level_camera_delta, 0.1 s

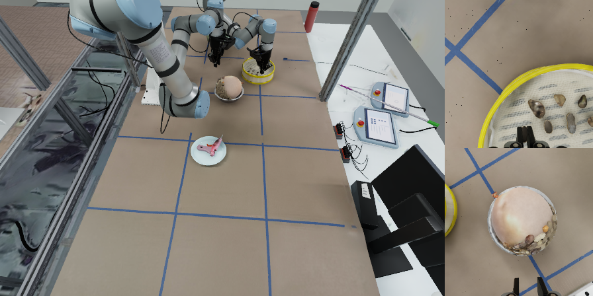R -32 784 1151, 0 100 0, -56 0 -83, 27. L 263 934 1283, 0 100 0, -62 0 79, 9. Camera 995, 0 82 58, 100 0 0

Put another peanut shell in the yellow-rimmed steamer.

R500500500500500500501 L501512501500500500491
